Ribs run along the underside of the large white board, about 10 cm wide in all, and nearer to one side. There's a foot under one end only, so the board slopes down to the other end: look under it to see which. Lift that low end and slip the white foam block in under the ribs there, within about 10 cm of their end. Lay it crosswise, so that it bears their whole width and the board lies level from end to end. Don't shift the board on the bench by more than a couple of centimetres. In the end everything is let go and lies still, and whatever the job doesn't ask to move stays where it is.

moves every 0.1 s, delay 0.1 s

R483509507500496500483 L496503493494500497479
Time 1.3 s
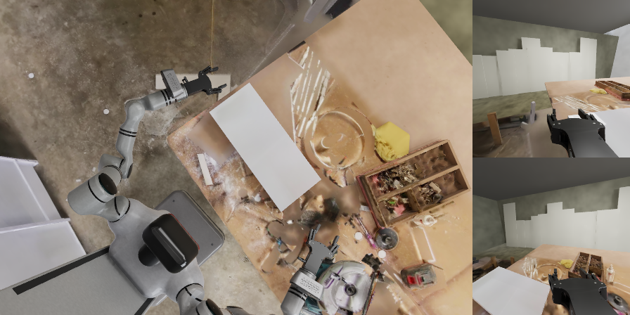C585 R575801218551527581584502446064e498818144 L488829354587526542543501410065e400820271

R466518514499493500483 L493505485488499494479
R451527518499490501489 L489508480483498492486
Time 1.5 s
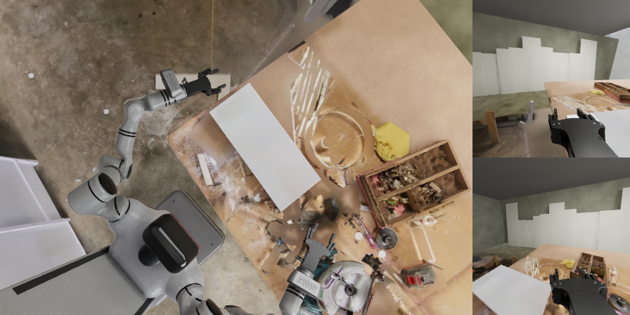C585 R571803220548527583586501449055e496819145 L487829353588526540543494410052e400820270

R446530519499489501500 L489509476481499491500e483502486
R444532520500489502500e454504497 L488510476480499491500e480501486
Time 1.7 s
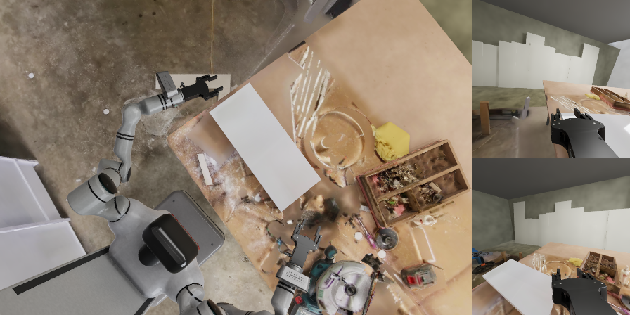C585 R561809225542528586590500456048e488821146 L485831348589525538543480412045e398821267

R445531520500489502500e455500494 L486510478481498492500
R448531517499490501500 L487509477481498491500
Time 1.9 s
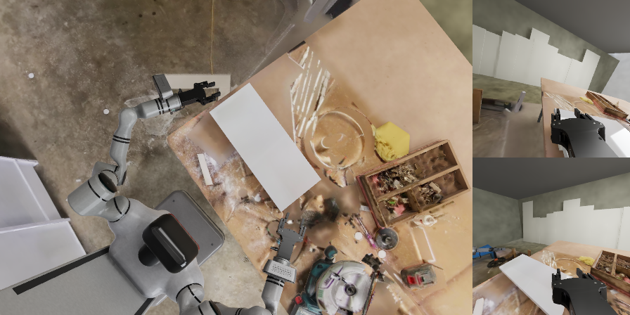C585 R549815230533529590594500465048e480822147 L483833343590525535542465417044e394821264

R447529519500490501500 L488510474480499490500
R445529520500489502500e463492495 L487509476480499491500e481499485
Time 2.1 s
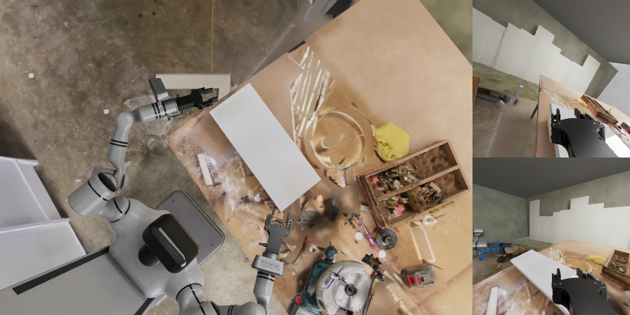C585 R537821234526530592596499473048e471821147 L480835338592524533540451423044e393822261

R447530518499490502500e469489487 L487509477480499491500e478497486
R448532517498490501500 L486510478480498491500
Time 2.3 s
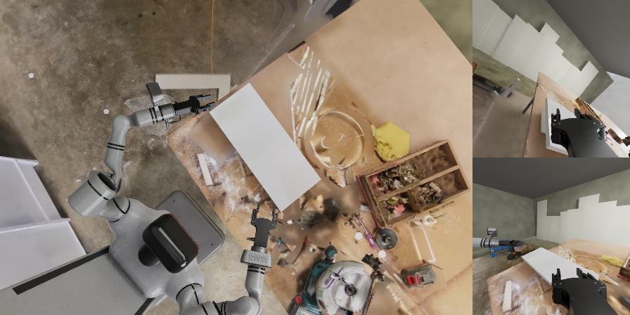C585 R525827239517529594598500482048e464820147 L478836333593522530537437431044e390822257

R449532517498490501500 L487511478480498491500
R448531518499490501500e483491492 L492514476480499491500
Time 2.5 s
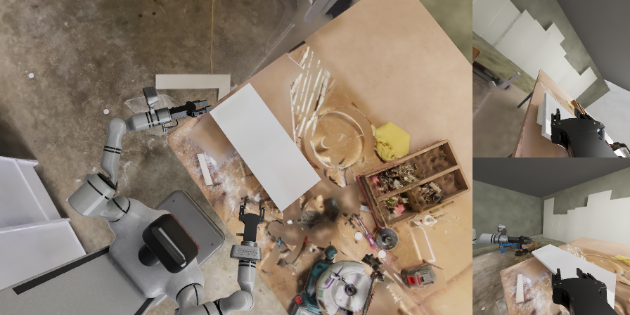C585 R514833243509531595600499491048e459818145 L475838329594520528533426442044e387822254

R448531518499490501500e488492492 L494516478480499491500e487497488
R448533517498490501500 L498520480480499491500e488497492
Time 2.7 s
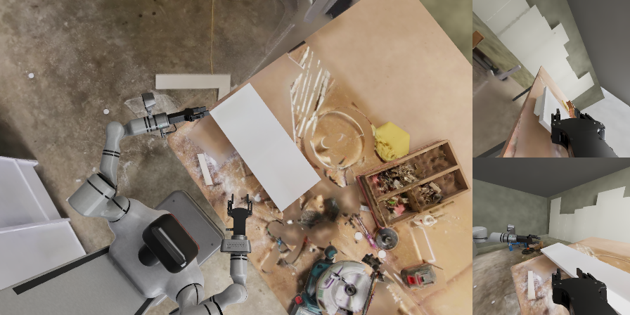C585 R503839248501530595600499499048e456816144 L474841324595517526528416453044e386821251

R447532518498489501500 L498524485480498491500
R449533521498489501500e506502498 L501525485480498491500
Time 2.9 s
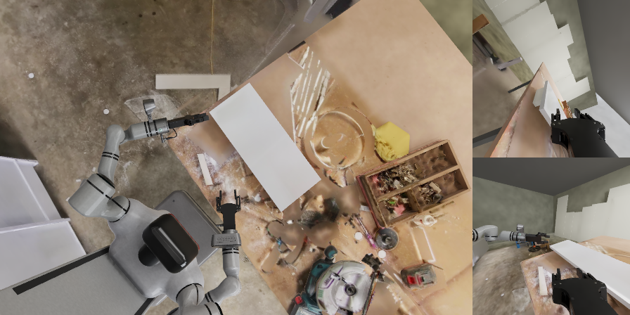C585 R492845251493532595600499507048e454815143 L473845321596515525523409466044e385821250

R451535522498488500500e514506499 L504523482479499490500e501500500
R466537519499488499500 L505519485483499491500e497499503
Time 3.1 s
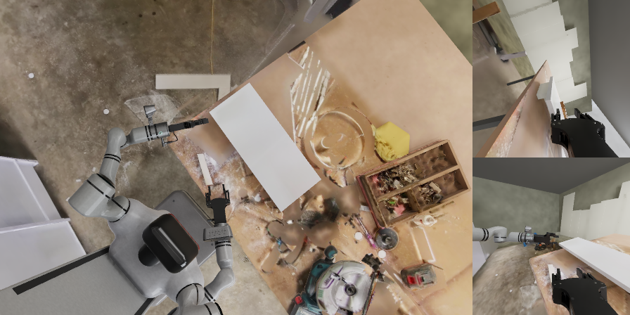C585 R481852256486533593599501515048e455816144 L474851317596512524517403481044e385821249

R480535518499489500500 L502517490486499493500
R491523515500493500500e533511507 L501511494491499496500
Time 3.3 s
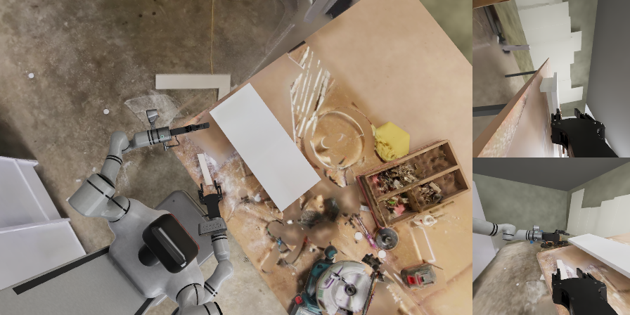C585 R475861259478534591597501523048e460818145 L474855314597510523512401493044e385821250

R495514511501494499500e529508503 L502506494494500497500
R498508504500497499500 L502502497497500498500
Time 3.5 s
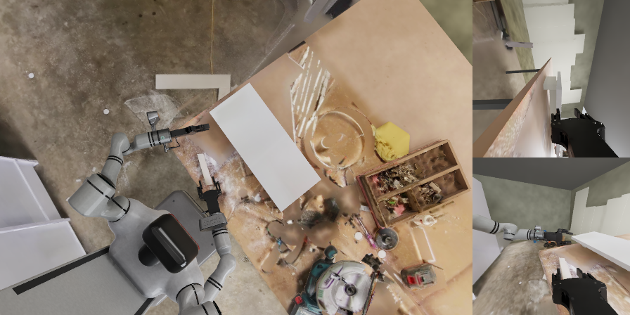C585 R473865262474534590596501528048e466820147 L474857313597509523509400498044e386821251

R500502502 Le496499503
Le495499502
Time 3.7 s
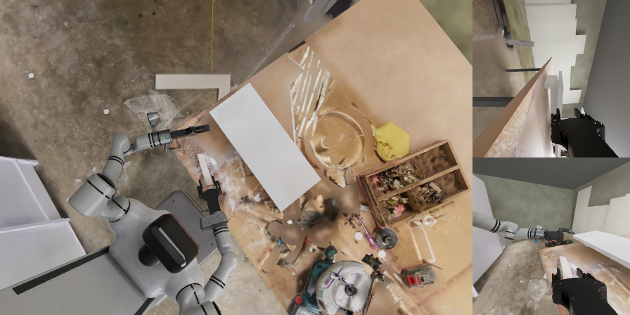C585 R473866263473534590596500529048e468821147 L475857312597508523508400500044e386821251

L498501501
hold
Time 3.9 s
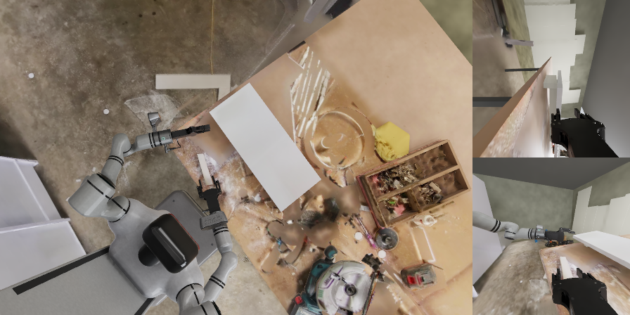C585 R473866263473534590596500529048e468821147 L475857313597508523508400500044e385821251

hold
hold
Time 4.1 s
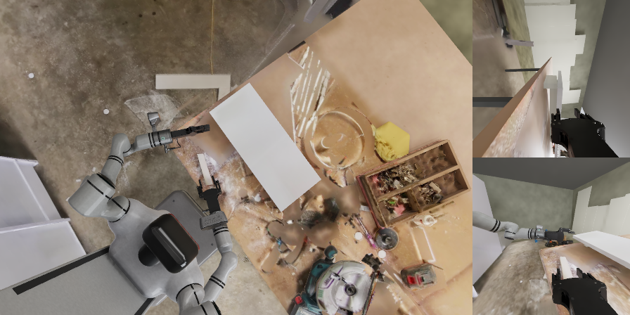C585 R473866263473534590596500529048e468821147 L475857313597508523508400500044e385821251

hold
R501505498
R502510497
R503510497e515501495
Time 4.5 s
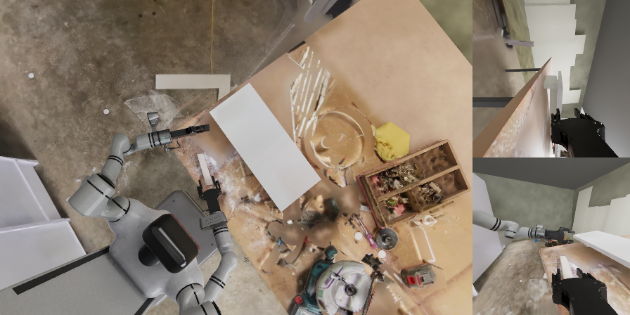C585 R473868262473534590596499529048e469821147 L475857313597508523508400500044e385821251

R501507499e518501493
R502508498
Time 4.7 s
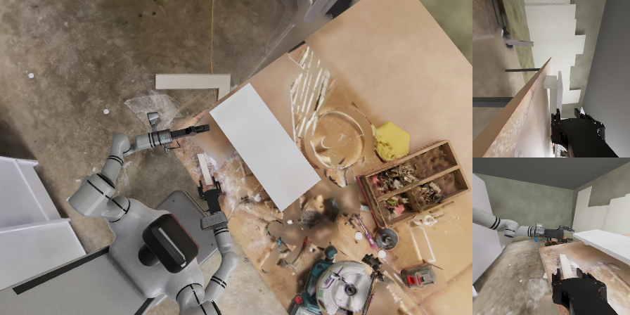C585 R473869262473534590596500529048e471821146 L475857313597508523508400500044e385821251

R501508498
R501507499
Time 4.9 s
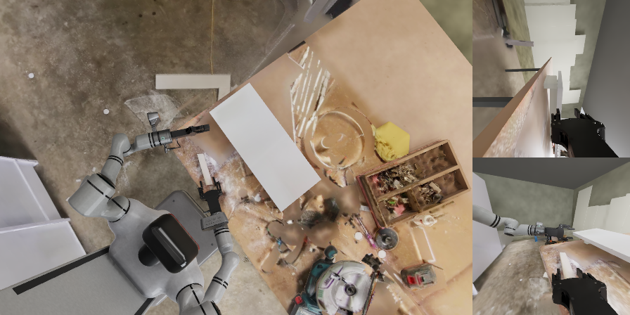C585 R474871261473535590596499529048e473821145 L475857313597508523508400500044e385821251

R500506500e516500497
R500504501e519500495
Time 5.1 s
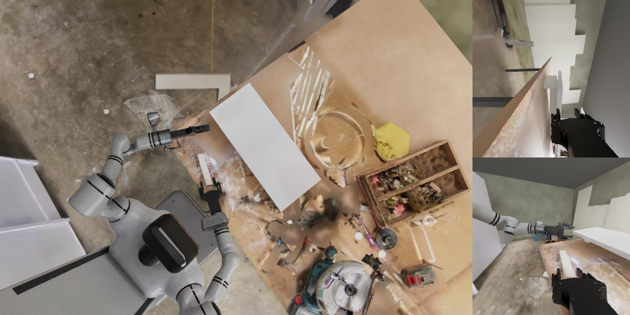C585 R473872261473534590596499529048e474821145 L475857313597508523508400500044e385821251

R502504498
R502501499
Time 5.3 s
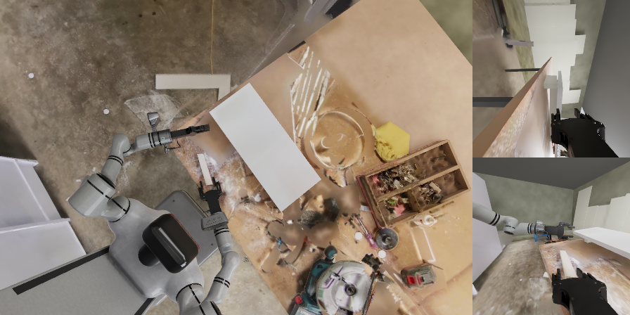C585 R473873261473534590596500529048e477821144 L475857313597508523508400500044e385821251

hold
hold
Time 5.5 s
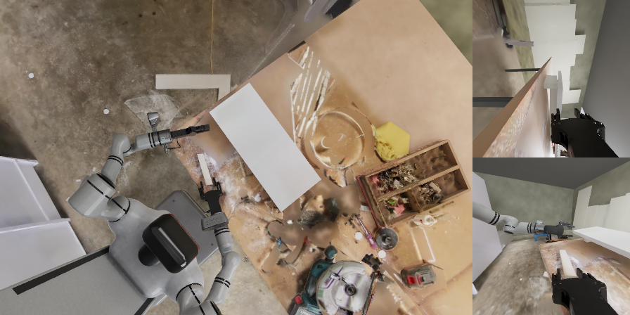C585 R474874261473534590596500529048e477821144 L475857313597508523508400500044e385821251

hold
R500500500500500501460
R500500500500500501460
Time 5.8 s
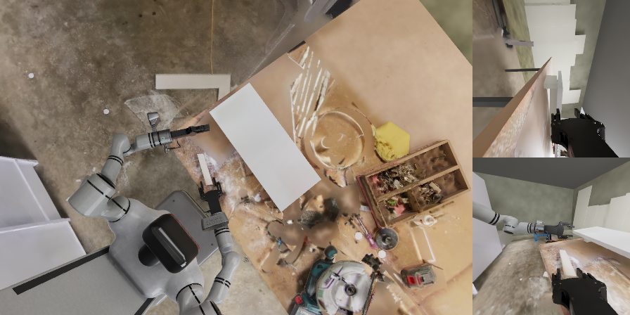C585 R474873261473534590596500529043e477821144 L475857313597508523508400500044e385821251

R500500500500500500462
R500500500500500500477
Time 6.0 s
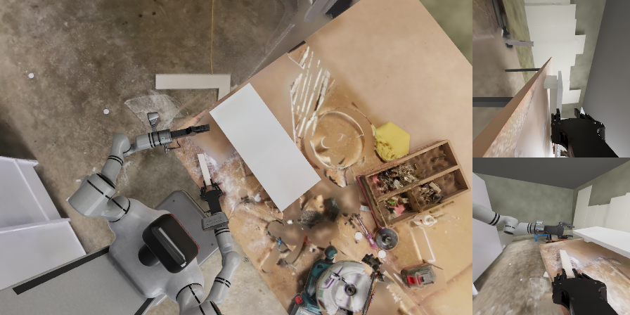C585 R474873261472534590596500529023e478821144 L475857313597508523508400500044e385821251

R500500500500500500478
R500500500500500500478
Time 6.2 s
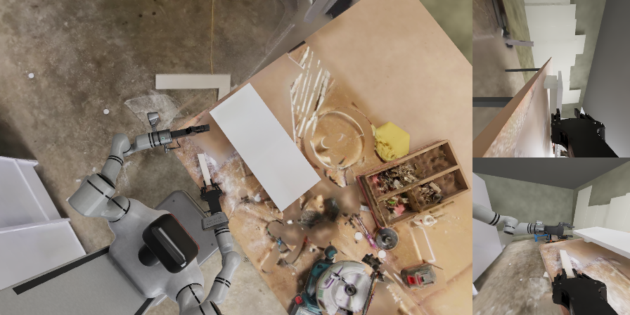C585 R474873261472534590596500529022e478821144 L475857313597508523508400500044e385821251

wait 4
R505494495500502500506 L512501485500502500500
R511488490500505500500 L523502470499503500500
R525492475499513500500 L534502456498505500500
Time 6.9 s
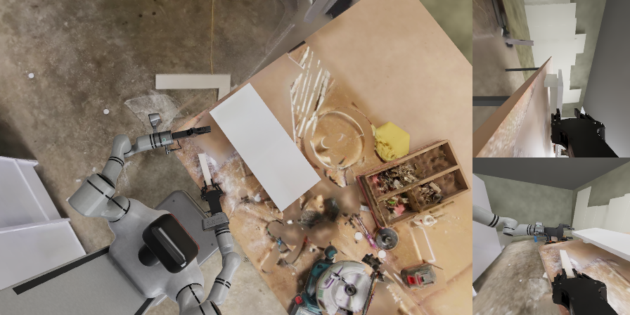C585 R475871261474534591596500528023e477820142 L477857309597508521508400500044e386821249

R536496463499520500500e470482467 L536503454498505501500e504500480
R542500457499524501500e462479471 L538503451499505501500e499498486
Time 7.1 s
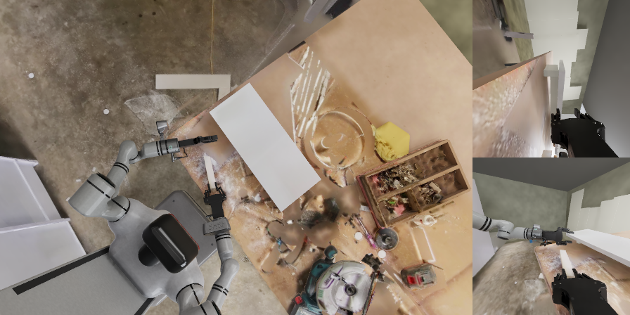C585 R481869256483533593598499518023e473818137 L485858300598509517509400501044e387821245

R541501457499524502500 L536503454499505501500
R542503457499524502500 L536503455498505500500
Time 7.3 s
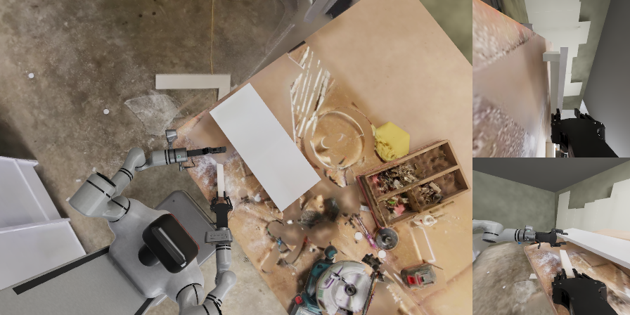C585 R489868247499534594600498502023e465814132 L492859289599510513510401501044e387821242

R541503458500523502500 L537502455498504500500
R540504460500523502500 L539505457498503500500
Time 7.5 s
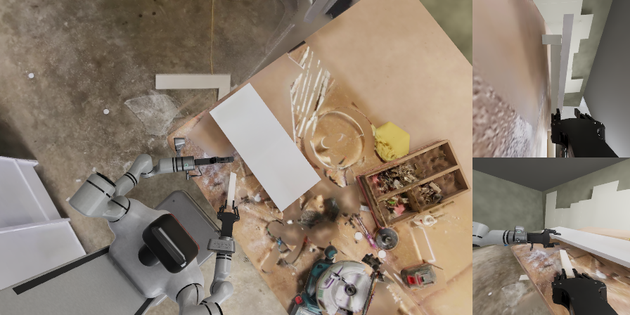C585 R498869239514534593599499486023e457811131 L500860279599511509510401501044e387821242

R540506460500523502500 L542506459499503500500
R534505465500520501500 L545507467498503500500
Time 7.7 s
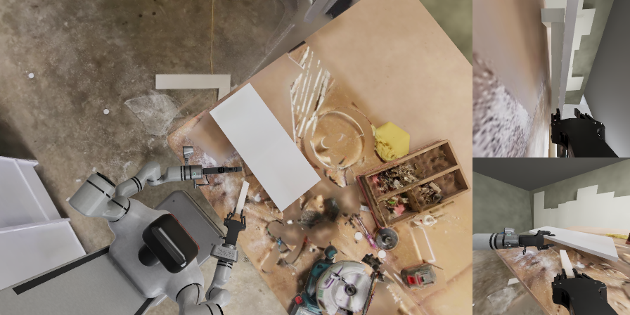C585 R507870231528534590596499470023e450808133 L508861270599511507511401501044e389822243

R528505470500517501500 L548505475
R519503480501512501500e495496500 L540501490
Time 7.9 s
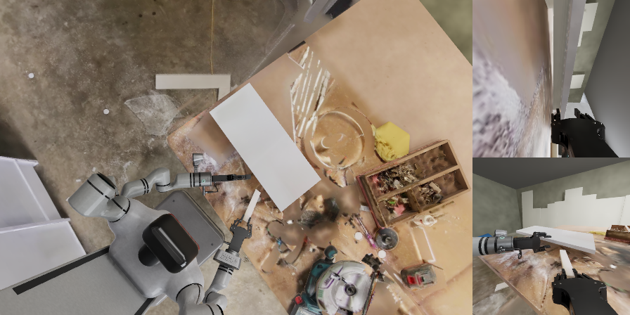C585 R514871224540534585591499458023e446807135 L516863264599511505511401500044e393823249

R513502486500508501500e501497494 L533500499
R505502493500503501500 L522498503
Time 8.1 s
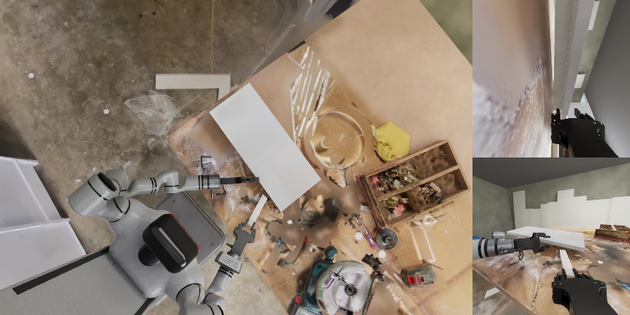C585 R517871220546534582587500451023e445807136 L524864263599511505511401501044e399823254

R501500498 L513496501
L506497499
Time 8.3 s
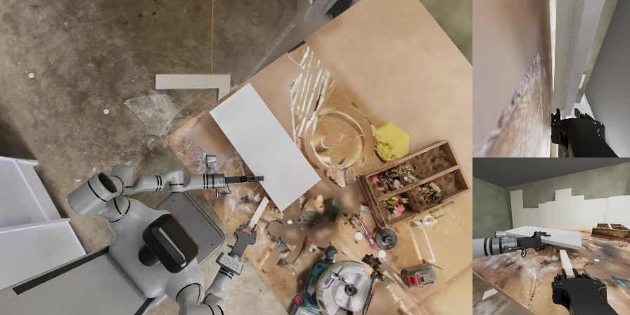C585 R518871219547534581587500450023e445806135 L527864263599511505511401502044e403823258

Re503499496 L503498499
Re503499496 L502498499
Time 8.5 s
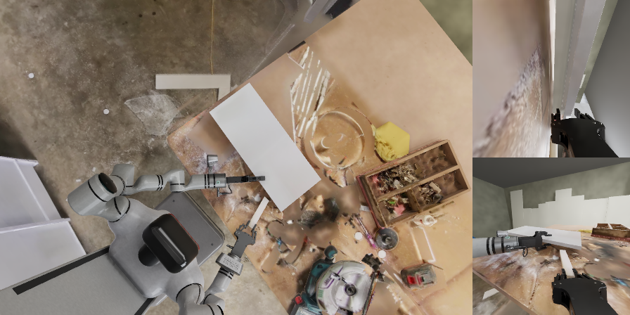C585 R518871219547534581587500450023e445806135 L528864263599511505511401502044e404823258

L501498499
L501498499
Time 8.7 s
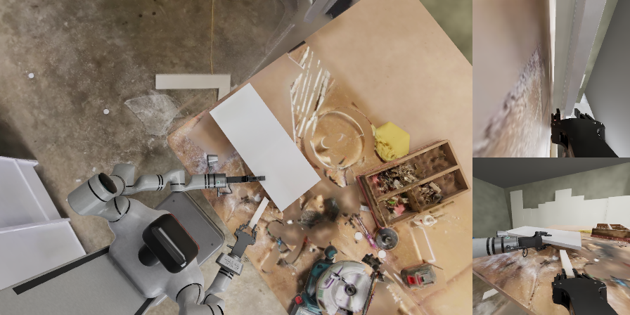C585 R518871219547534581586500450023e446806134 L528864263599511505511401502044e404823258

L501498499
L501498500
hold
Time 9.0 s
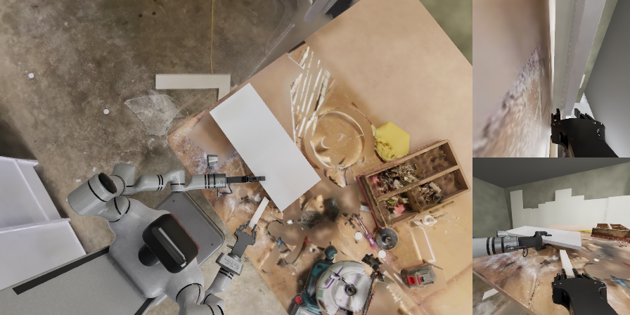C585 R518871219547534581586500450023e446806134 L528864263599511505511401502044e404823258

hold
hold
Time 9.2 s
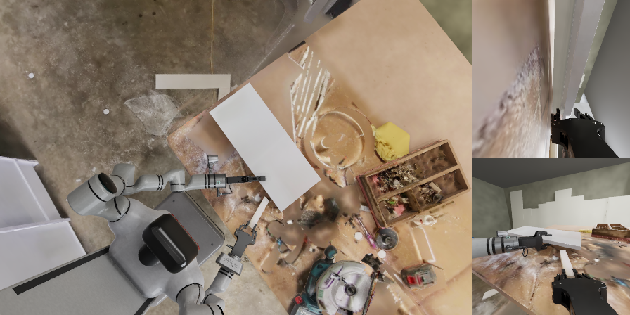C585 R518871219547534581586500450023e446806134 L528864263599511505511401502044e404823258

hold
L500500500500500500460
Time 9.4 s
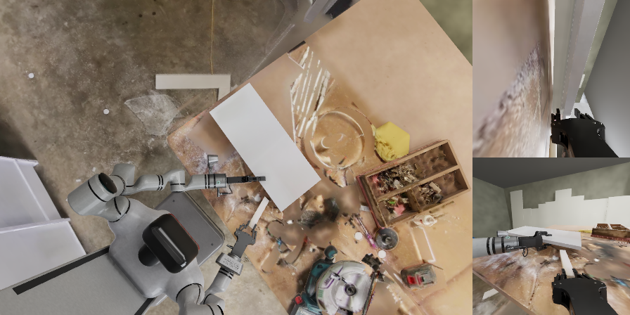C585 R518871219547534581587500450023e446806134 L528864263599511505511401502044e404823258

L500500500500500500460
L500500500500500500468
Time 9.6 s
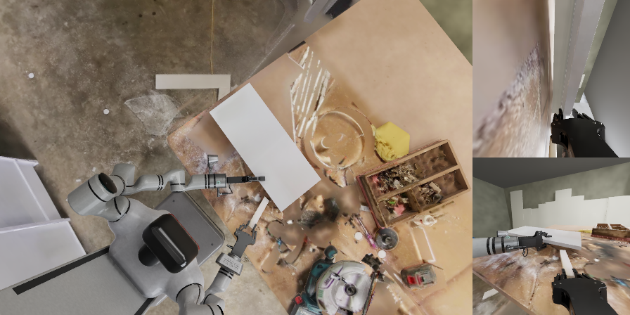C585 R518871219547534581587500450023e446806134 L528864263599511505511401502026e404823258

L500498500500500499481
L500498500500500500481
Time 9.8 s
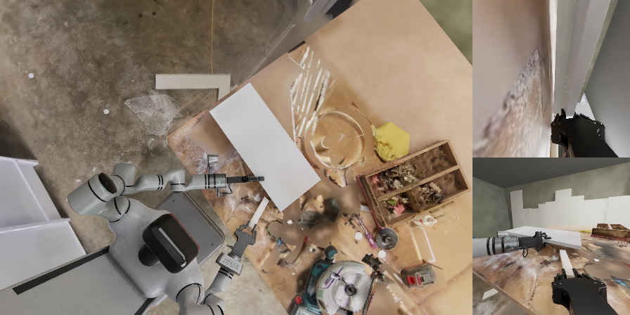C585 R518871219547534581587500450023e446806134 L528864263599511505511401502020e404823258

L501498500500500500481
L500495501500500496490
